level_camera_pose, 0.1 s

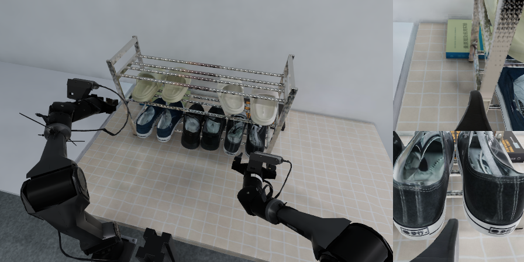R 212 631 433, 29 38 88, 95 -3 -30, 89. L -334 505 610, 22 48 85, 97 0 -25, 55. Camera 789, 0 74 67, 100 0 0
R553658358529538588595497470089 L416626403522548585597500475055

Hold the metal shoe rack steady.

R553657355529539588596496471090 L417626400523548585596500474055
